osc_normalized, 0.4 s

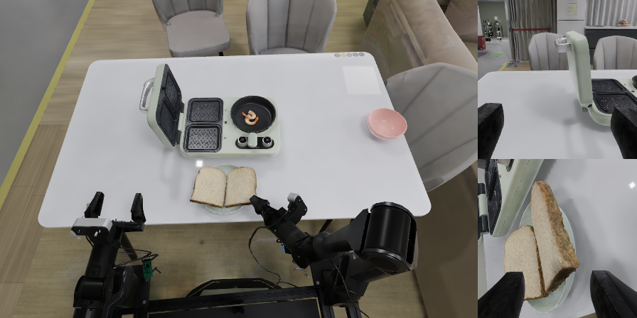R 207 -83 68, 73 48 -49, -27 -46 -84, 48. L 184 286 198, 100 -4 -1, -4 -100 -3, 83. Camera -109 -33 884, 51 1 -86, -1 -100 -2

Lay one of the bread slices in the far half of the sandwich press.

[0.073, 0.055, -0.047, -0.060, 0.042, -0.067, -0.17, 0.000, 0.000, 0.000, 0.000, 0.000, 0.000, -1.00]
